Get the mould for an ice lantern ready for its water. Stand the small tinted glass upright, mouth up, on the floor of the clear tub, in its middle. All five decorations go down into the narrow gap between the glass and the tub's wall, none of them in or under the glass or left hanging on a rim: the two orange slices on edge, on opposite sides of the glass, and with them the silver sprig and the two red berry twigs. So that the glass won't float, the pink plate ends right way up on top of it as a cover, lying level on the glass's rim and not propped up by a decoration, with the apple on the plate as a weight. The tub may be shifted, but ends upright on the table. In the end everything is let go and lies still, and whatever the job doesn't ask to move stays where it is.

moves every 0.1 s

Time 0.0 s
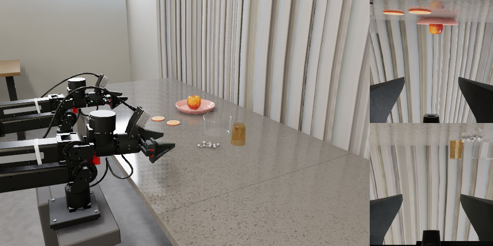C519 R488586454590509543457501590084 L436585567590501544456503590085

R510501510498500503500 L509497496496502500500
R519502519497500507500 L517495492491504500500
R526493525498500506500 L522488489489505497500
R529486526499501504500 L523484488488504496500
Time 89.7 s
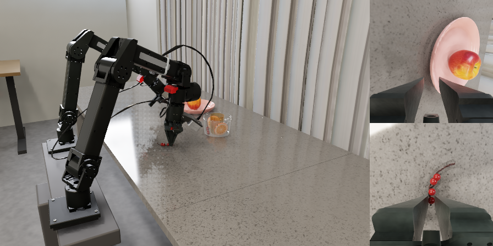C519 R487608496490599498490501600009 L486602598558575531566434536023

R508477508501491484492
R511477511502490482492
R513477512502490481492
R514477513503490480492
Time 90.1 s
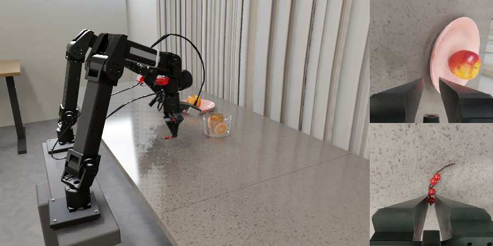C519 R491602500512599499478503598009 L486602598558575531566434536023

R515478513502490481492
R515479514502490481492
R515479515502490481492
R515478515503490480492
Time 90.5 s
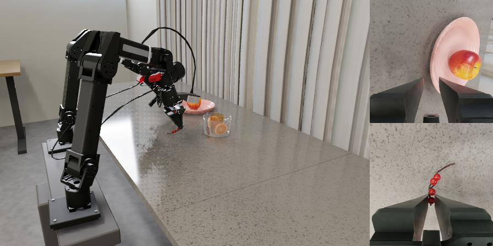C519 R497596505534594503467509594009 L486602598558575531566434536023

R516478515503490480492
R517479516503490480492
R517478517503490480492
R516478517503490480492
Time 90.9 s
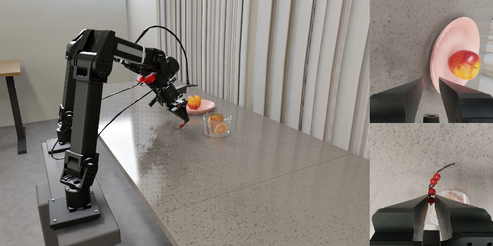C519 R502590509555583510459516590009 L486602598558575531566434536023

R516477518503490480492
R517477518504489480492
R517477519504489480492
R517476519504489480492
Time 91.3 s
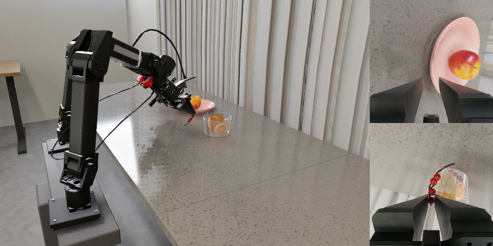C519 R508586514571568519452526584009 L486602598558575531566434536023

R516476520504489480492
R516476520504489480492
R516476520504489480492
R516476520504490479492
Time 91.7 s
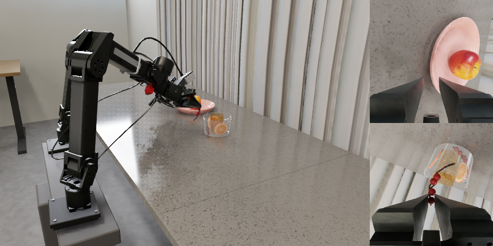C519 R514581520581550530448536578009 L486602598558575531566434536023

R516476520504490480492
R511482514504493486492
R509485512503493488492
R508487514503492489492
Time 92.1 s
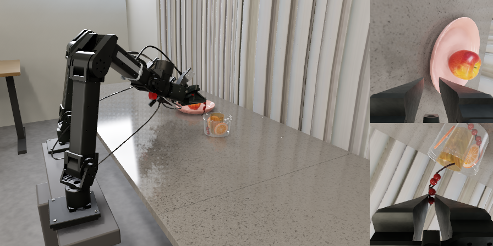C519 R518577524586535538450545574009 L486602598558575531566434536023

R509488515503492489492
R506488512503494492492
R504491510503494492492
R503494510503494492492
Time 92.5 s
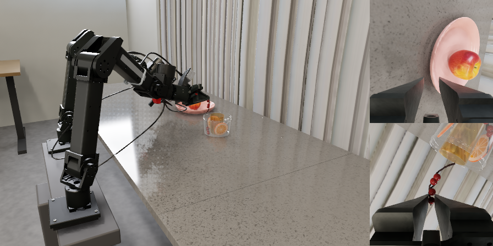C519 R521576527587525543451549571009 L486602598558575531566434536023

R503496510503494492492
R503495510503494492492
R504494510503494492492
R502494508503495494492
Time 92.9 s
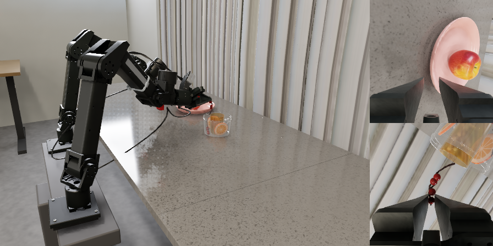C519 R523577529587518546452553570009 L486602598558575531566434536023

R499492506503496497492
R498492505503497498492
R498493505503497499492
R498493505503498499492
